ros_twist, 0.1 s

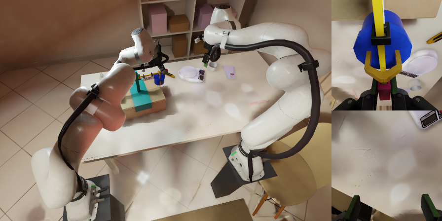R 520 -395 336, 0 0 -100, 57 -82 0, 85. L 581 -116 272, 3 -42 -90, 100 7 0, 17. Camera -306 84 1084, 57 -13 -81, -23 -97 0

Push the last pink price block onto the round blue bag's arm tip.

right_twist: {linear: {x: 0.000, y: 0.000, z: 0.000}, angular: {x: 0.00, y: 0.00, z: 0.00}}
right_gripper: {position: 0.085}
left_twist: {linear: {x: -0.004, y: 0.014, z: 0.005}, angular: {x: 0.00, y: 0.00, z: 0.00}}
left_gripper: {position: 0.000}
